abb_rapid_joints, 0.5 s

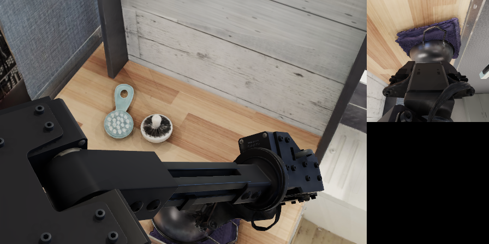R joints -29 12 31 32 69 48, 255 -47 57, 3 56 -83, -100 8 2, 43. Camera 15 -142 572, 51 28 -82, 48 -88 0
MoveAbsJ [-29.3,12.0,30.6,32.3,68.8,48.3], vmax, fine, tool0;
g_MoveTo 43.1;

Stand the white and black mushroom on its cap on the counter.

MoveAbsJ [-4.4,11.0,24.0,16.9,60.0,72.2], vmax, fine, tool0;
g_MoveTo 34.9;
